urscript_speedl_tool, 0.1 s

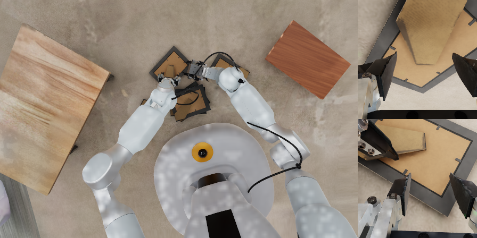R 14 1123 26, -65 74 18, 25 -1 97, 47. L -57 1118 -6, 5 94 33, -99 0 15, 66. Camera 1162, -1 98 -21, 100 1 0

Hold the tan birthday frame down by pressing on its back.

speedl(in_tool([-0.018, -0.001, 0.026, -0.01, 0.02, 0.03]), a=5) # right
rq_move(132) # right
speedl(in_tool([0.016, -0.003, 0.029, -0.01, 0.01, 0.03]), a=5) # left
rq_move(81) # left
